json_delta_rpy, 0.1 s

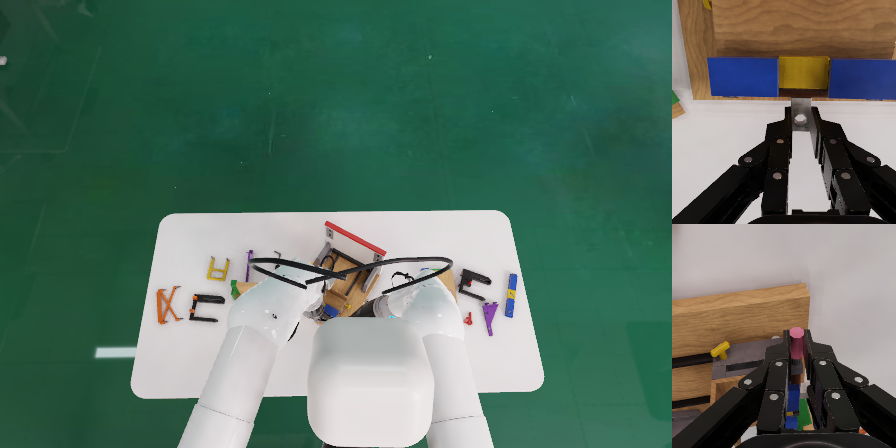R 454 -22 64, 7 41 -91, -86 48 15, 10. L 478 71 67, 10 -1 -99, -48 -88 -4, 15. Camera 75 8 1393, 47 1 -88, 4 -100 1

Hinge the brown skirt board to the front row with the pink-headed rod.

{"right": {"position": {"x": 1.0, "y": 1.9, "z": 0.0}, "grip": 0.00}, "left": {"grip": 0.00}}
